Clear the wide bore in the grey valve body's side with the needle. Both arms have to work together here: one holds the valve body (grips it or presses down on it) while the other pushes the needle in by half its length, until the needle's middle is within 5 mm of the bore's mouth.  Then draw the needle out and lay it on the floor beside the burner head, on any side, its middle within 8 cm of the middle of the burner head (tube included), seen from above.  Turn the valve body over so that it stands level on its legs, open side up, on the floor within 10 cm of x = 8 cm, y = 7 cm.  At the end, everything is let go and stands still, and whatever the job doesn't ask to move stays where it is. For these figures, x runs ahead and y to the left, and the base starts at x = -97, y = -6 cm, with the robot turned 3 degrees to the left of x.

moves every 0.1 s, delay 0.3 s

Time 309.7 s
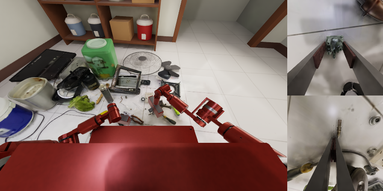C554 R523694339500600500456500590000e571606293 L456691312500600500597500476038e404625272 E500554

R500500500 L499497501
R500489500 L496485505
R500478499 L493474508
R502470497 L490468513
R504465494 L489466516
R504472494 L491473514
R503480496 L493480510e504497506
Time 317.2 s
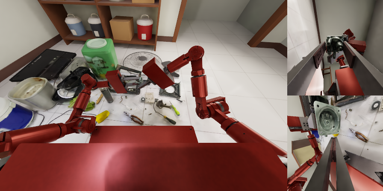C554 R494601339429570504570571496000e573598299 L495597349598480495480402501038e414613287 E500554

R500500496
R500500492
R499501489
R499501487
R499501486
R499501486e504505499
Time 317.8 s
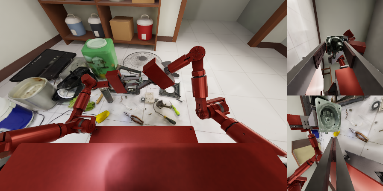C554 R494600336429570505570572496000e573599299 L495597349598480495480402501038e414613287 E500554

R500501486e505504499
R506501488500498498500
R511501488501496497500
R519502489503493495500
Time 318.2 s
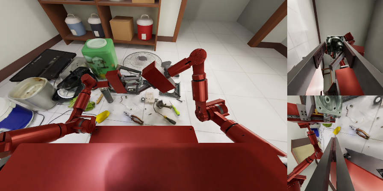C554 R493600330428570505570572496000e573600297 L495597349598480495480402501038e414613287 E500554

R525502490503492493500
R525506496503491493500
R524511500504490493500
R522517504504490492500
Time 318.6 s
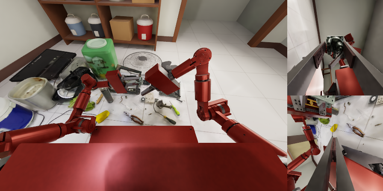C554 R501601325434575500575566504000e576600299 L495597349598480495480402501038e414613287 E500554

R519520507504490492500
R519521509504490492500
R519521509503490492500
R519521509503490492500
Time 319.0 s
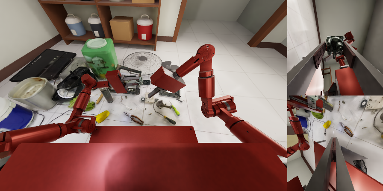C554 R510607327443582496580557521000e582598302 L495597349598480495480402501038e414613287 E500554

R519521509504490492500
R519522509504490492500e502501500
R519522509504490492500e499502499
R518521508503490492500
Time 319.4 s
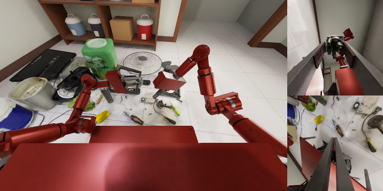C554 R518616330454588492581546537000e586596304 L495597349598480495480402501038e414613287 E500554

R519522509503490492500
R519525509504491492500
R519528507504490492500
R519532505504490492500e501511493
